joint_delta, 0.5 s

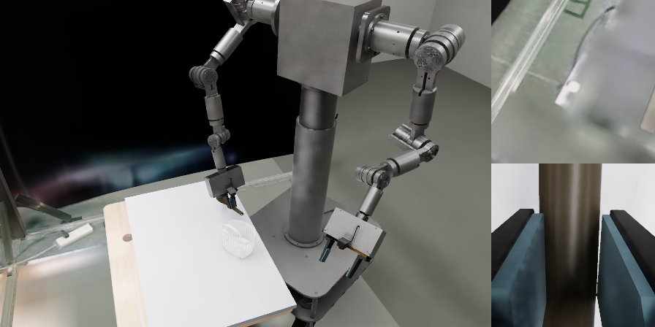R joints 143 -86 -68 52 57 6 -149, 316 -177 96, 4 36 -93, 97 -25 -5, 16. L joints -78 -89 108 -100 22 46 -23, 471 403 295, 72 2 -70, -2 -100 -5, 82. Torso joints 145. Base. Camera 1239 758 1201, -61 -56 -56, -68 73 0

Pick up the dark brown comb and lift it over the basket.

R570557614573251687418493 B500500500
